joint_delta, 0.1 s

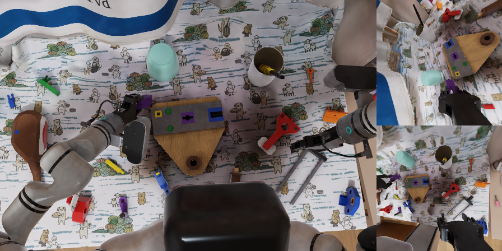R joints 22 64 -90 -116 -84 -105 225, 197 -252 194, -10 24 -96, 0 -97 -25, 64. L joints -8 -96 116 121 151 67 -118, 349 145 102, 53 -31 -79, -76 23 -61, 30. Camera 109 28 964, 20 -1 -98, -7 -100 0

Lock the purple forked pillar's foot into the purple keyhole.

L396486556534540624514470
